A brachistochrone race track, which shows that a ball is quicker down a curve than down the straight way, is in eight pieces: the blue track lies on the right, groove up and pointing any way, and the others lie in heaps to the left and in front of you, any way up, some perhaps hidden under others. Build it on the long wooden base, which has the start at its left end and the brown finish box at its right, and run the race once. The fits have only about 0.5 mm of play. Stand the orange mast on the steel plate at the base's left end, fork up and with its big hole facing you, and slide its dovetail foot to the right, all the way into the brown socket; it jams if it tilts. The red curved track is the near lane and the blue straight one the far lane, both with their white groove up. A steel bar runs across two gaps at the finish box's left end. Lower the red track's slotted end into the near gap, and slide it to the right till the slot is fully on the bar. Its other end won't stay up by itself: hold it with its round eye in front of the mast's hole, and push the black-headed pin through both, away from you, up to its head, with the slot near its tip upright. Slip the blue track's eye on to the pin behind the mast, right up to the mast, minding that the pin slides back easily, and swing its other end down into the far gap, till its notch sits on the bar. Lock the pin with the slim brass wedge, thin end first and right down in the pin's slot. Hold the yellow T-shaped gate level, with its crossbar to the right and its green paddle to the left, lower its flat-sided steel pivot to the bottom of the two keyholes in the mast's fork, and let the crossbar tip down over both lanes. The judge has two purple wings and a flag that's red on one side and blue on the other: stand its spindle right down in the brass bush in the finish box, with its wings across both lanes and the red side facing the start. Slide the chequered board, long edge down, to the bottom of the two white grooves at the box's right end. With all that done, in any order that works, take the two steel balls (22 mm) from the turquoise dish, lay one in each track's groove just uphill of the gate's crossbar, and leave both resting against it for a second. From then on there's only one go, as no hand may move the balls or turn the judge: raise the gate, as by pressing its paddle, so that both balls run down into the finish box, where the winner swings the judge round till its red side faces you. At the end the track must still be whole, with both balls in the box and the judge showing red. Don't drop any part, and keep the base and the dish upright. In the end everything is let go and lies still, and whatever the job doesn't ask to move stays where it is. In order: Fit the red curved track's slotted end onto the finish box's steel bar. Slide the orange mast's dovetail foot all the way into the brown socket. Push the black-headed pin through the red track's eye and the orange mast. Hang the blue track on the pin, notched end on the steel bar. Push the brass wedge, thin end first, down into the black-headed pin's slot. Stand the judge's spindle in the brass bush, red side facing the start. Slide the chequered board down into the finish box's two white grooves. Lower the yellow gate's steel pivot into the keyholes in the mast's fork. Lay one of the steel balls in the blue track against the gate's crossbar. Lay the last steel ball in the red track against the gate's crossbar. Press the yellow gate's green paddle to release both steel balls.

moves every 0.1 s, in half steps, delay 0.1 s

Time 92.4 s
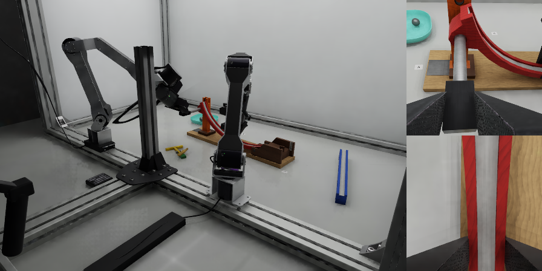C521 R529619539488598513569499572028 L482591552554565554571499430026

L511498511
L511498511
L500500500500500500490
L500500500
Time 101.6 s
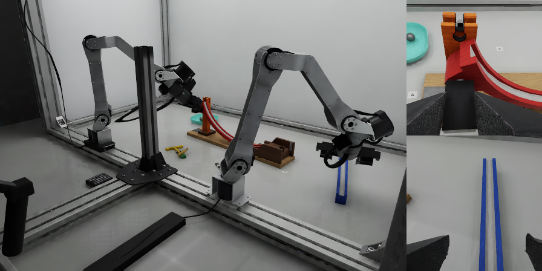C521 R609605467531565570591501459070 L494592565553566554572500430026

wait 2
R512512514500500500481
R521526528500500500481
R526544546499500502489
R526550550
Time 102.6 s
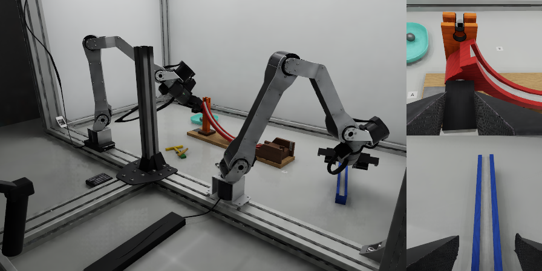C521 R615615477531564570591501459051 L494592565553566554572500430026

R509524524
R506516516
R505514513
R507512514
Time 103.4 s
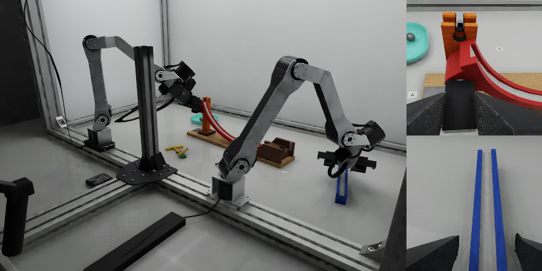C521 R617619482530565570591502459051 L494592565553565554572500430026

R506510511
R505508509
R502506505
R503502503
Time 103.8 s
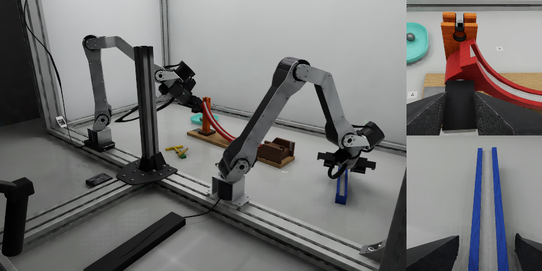C521 R617621483530565570591502459051 L494592565553565554572500430026

R503502503
R501502503
R501502503
hold
hold
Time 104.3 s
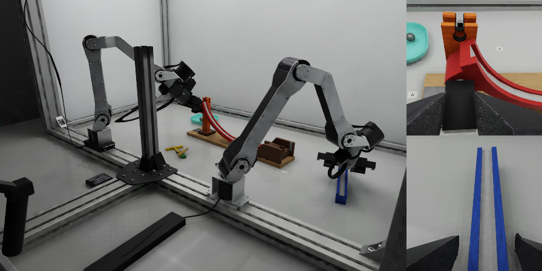C521 R617621483530565570591502459051 L494592565553565554572500430026

hold
hold
R500500500501502498460
R500500500501502498460
R500500500500500500464
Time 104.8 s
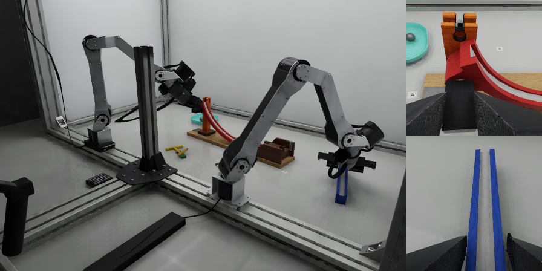C521 R618620483532564570591500458028 L494592565553565554572500430026

R498500499500500500474
R498500499500500500474
R498502499502500501474
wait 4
R500486500
R500474500
R499454506500498500490
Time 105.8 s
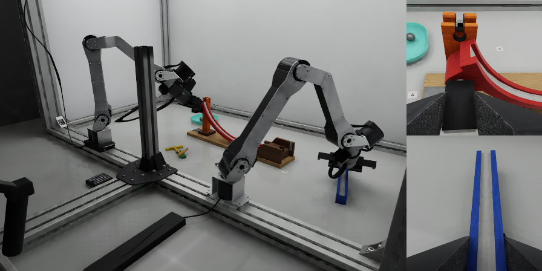C521 R618620483531565570591501458028 L494592565553565554572500430026

R499436513
R499430539502488496490
R495432563504480495490
R488454580504474495490
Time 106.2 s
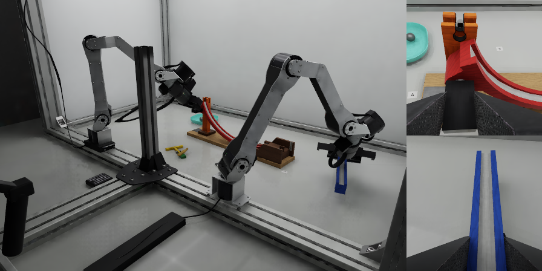C521 R616610488526565572593503463028 L494592565553565554572500430026

R483472582504474495490
R480484583503472497490
R485494555503482499490
R484492552503482499490
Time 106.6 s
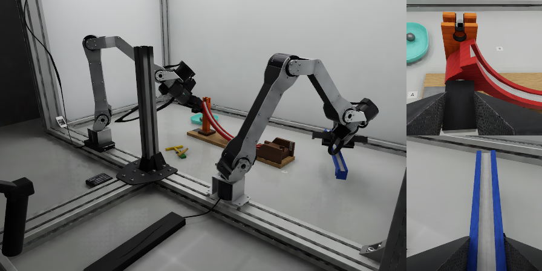C521 R613607502515563576598502478028 L494592565553565554572500430026

R476490561503480499490
R471484577504476500490
R478488558504480500490
R476490555503480499490
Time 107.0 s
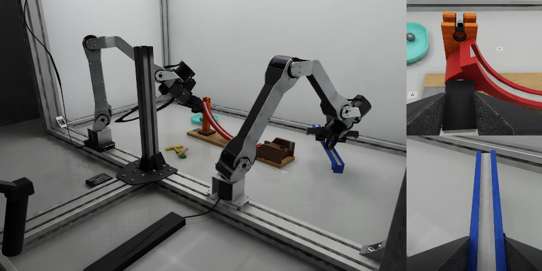C521 R608605513505561579600503491028 L494592565553565554572500430026

R470492559503480499490
R462488573504476500490
R470490555503480499490
R469490552503482499490
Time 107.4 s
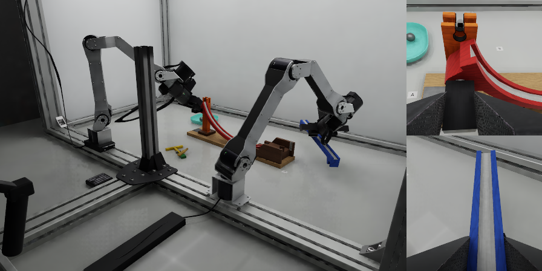C521 R603605523495560580600503504028 L494592565553565554572500430026

R463488556504480500490
R454486567504476500490
R465490550503482499490
R464490548504482500490
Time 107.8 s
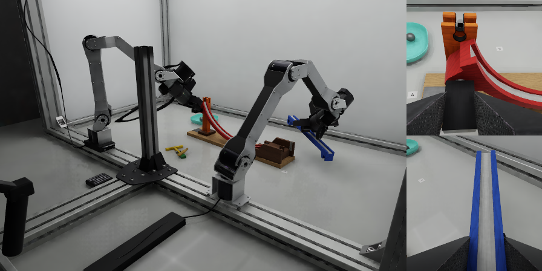C521 R596604533485559580599504516028 L494592565553565554572500430026

R456490553504480500490
R448488560504476500490
R458490547504482500490
R460490544504484500490
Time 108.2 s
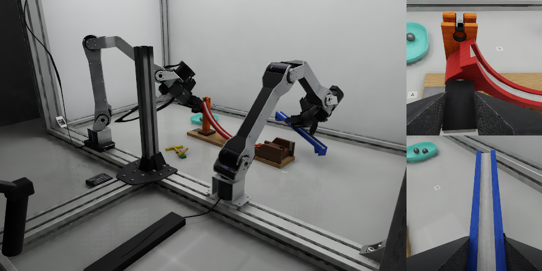C521 R588603542475557578596504528028 L494592565553565554572500430026

R452490547504480500490
R442486556504476500490
R453490543504482500490
R453490539504484500490
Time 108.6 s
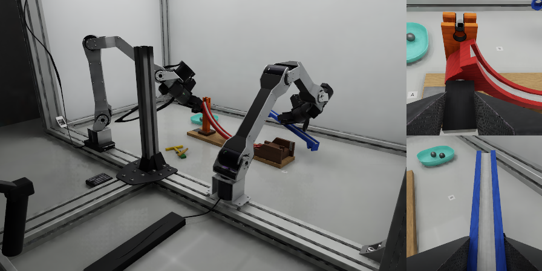C521 R579601550466555576592503539028 L494592565553565554572500430026

R446490540504482502490
R437486547504478500490
R449488537504482500490
R448490534504482502490
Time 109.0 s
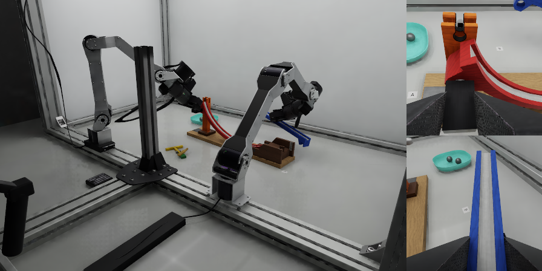C521 R569600557457553573587503549028 L494592565553565554572500430026

R443490537504480502490
R433490541506478501490
R445490531504484500490
R447492527504484502490
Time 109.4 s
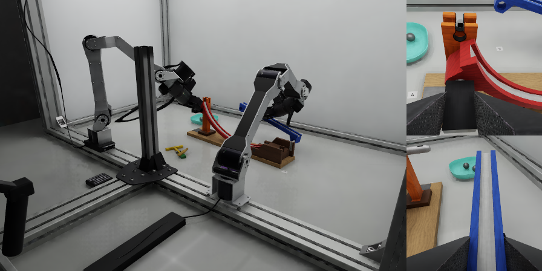C521 R559600563448551568581503559028 L494592565553565554572500430026

R448490526504484502490
R450490524504486500490
R451490523504486502490
R465490516504488502490
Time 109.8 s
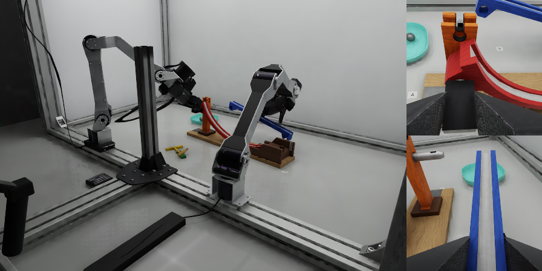C521 R551599567442550564575503565028 L494592565553565554572500430026

R473492512503492499490
R476492509503494499490
R476492509503494499490
R481492509502494501490
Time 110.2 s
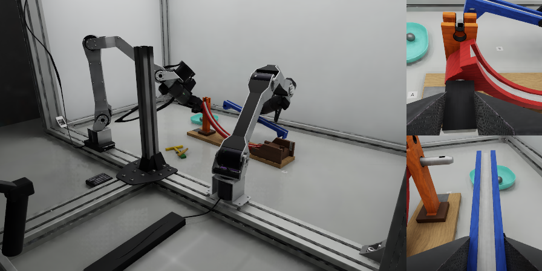C521 R546599569439549562573503569028 L494592565553565554572500430026

R483492508502494501490
R484492506503494499490
R482490507504494500490
R484490506
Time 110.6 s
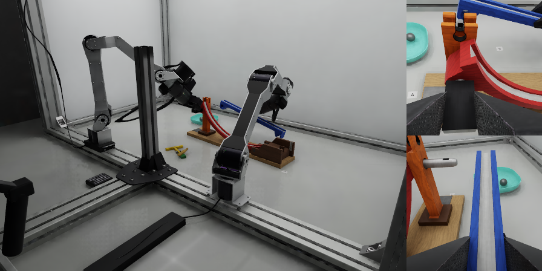C521 R544599570437549561571503571028 L494592565553565554572500430026

R490492504
R497492503
R499492502
R497492501
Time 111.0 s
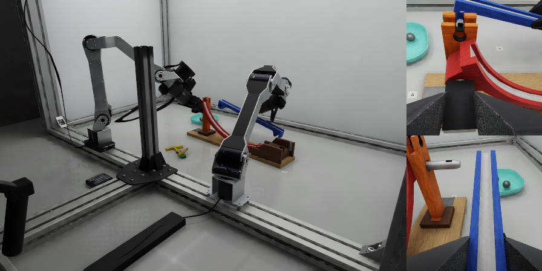C521 R543598570437548560570503571028 L494592565553565554572500430026

R497492501
R499492502
R499494502
R499496502
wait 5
R498494499
R498490499501500498490
R493492495
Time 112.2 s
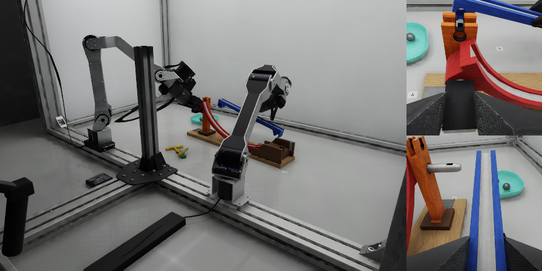C521 R542597570437548561570502572028 L494592565553565554572500430026

R491496490
R489500489
R495504491
R499504497
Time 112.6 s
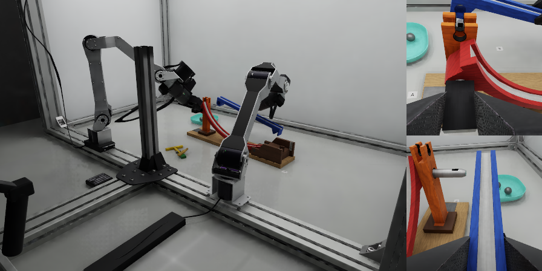C521 R541595569437548561569500572028 L494592565553565554572500430026

R503504499
R503504499
R503504499
R503504499
hold
R501506498
R501508498
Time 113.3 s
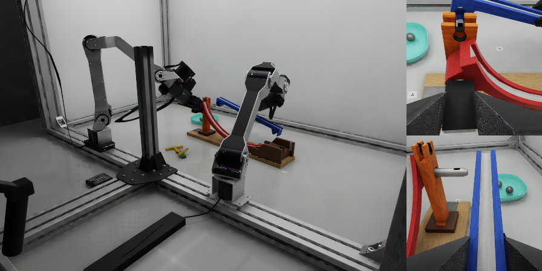C521 R541596569437548561569500572028 L494592565553565554572500430026

R496506494
R491504490
R494500493
R496498498
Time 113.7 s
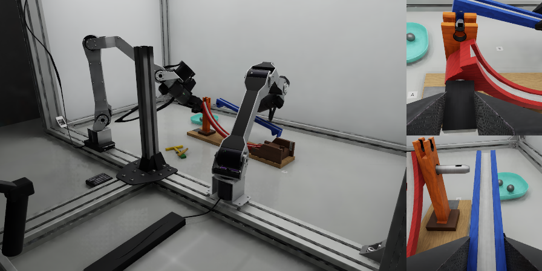C521 R540597568437548561570501572028 L494592565553565554572500430026

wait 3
R498500499
R496498498
R495496496
R492498494
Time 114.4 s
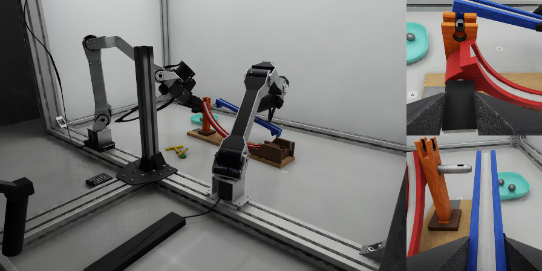C521 R539596568437548561570500572028 L494592565553565554572500430026

R493500495
R497500497
hold
hold
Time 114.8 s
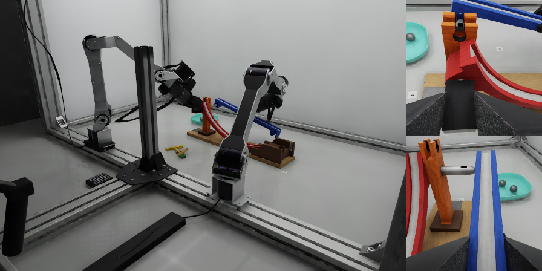C521 R539596567437548561570501572028 L494592565553565554572500430026

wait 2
R499502497
R496504494
R494504493
R492502492
R491500492
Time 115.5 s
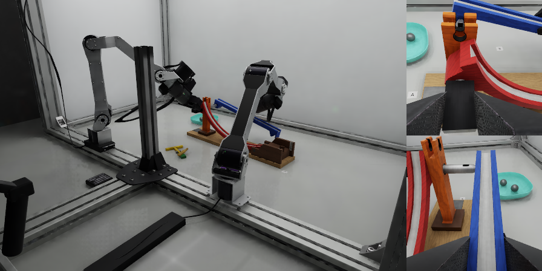C521 R538597566437548561570501572028 L494592565553565554572500430026

R491498492
R489500491
R489500491
R488500488
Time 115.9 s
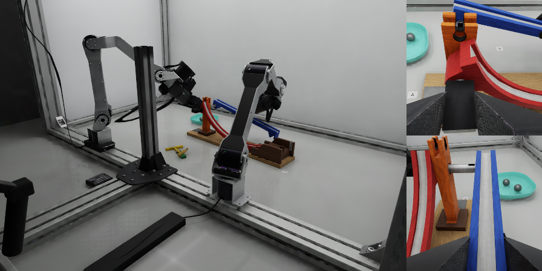C521 R536597564437548561570500572028 L494592565553566554572500430026

R488498488
R491500490
R491500490
R489500489
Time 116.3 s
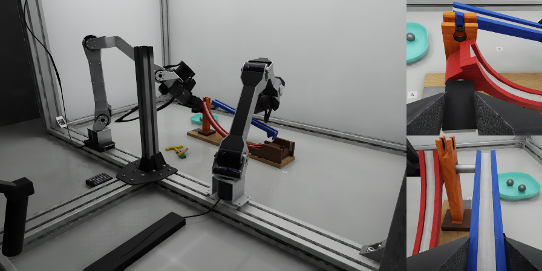C521 R534597562437548561570500572028 L494592565553566554572500430026

R491500490
R491500490
R491500490
R491500492
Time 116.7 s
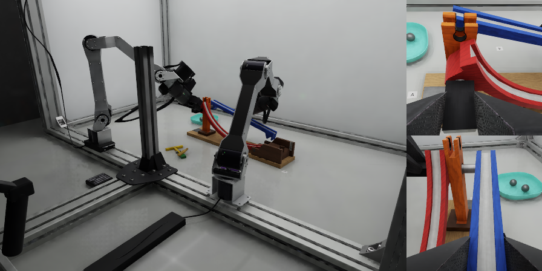C521 R532597560437548561570500572028 L494592565553566554572500430026

R491500492
R489500489
R491500490
R491500490
